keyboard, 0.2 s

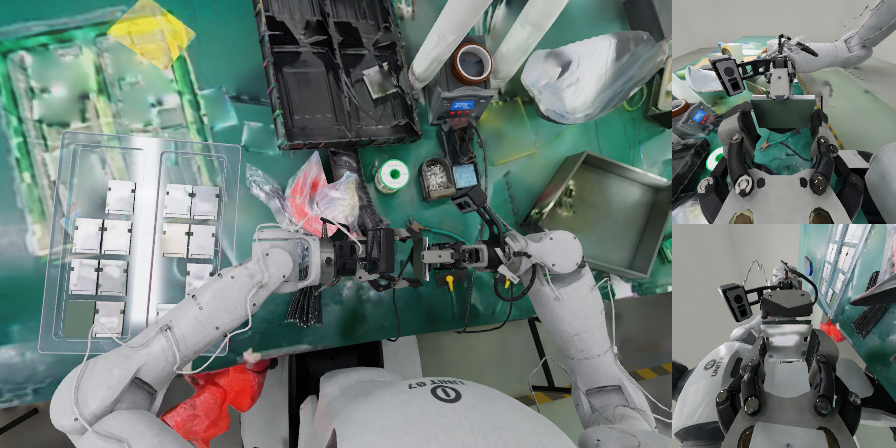R 255 706 3, -100 0 -2, 0 100 0, 57. L 250 706 0, 100 0 2, 2 0 -100, 72. Camera 970, 15 99 8, 99 -15 0

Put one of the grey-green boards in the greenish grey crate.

R> x17 L> d1 r1 s1 z13
